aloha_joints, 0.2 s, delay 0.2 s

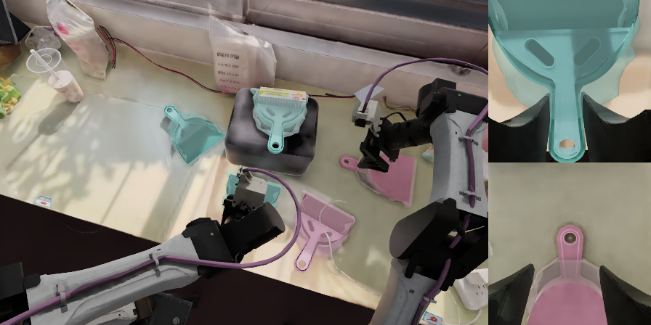R joints -4 146 143 -85 -36 -87, 496 -195 78, 7 58 -81, 99 -11 0, 69. L joints -46 79 42 -25 -27 -39, 239 58 55, 62 0 -79, -1 -100 -1, 30. Camera 101 14 702, 41 12 -90, 28 -96 0
[-0.812, 1.372, 0.740, -0.443, -0.464, -0.678, 0.35, -0.073, 2.545, 2.495, -1.489, -0.623, -1.518, 0.79]

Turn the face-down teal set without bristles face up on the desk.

[-0.810, 1.377, 0.744, -0.443, -0.483, -0.683, 0.00, -0.068, 2.584, 2.524, -1.504, -0.648, -1.532, 0.80]
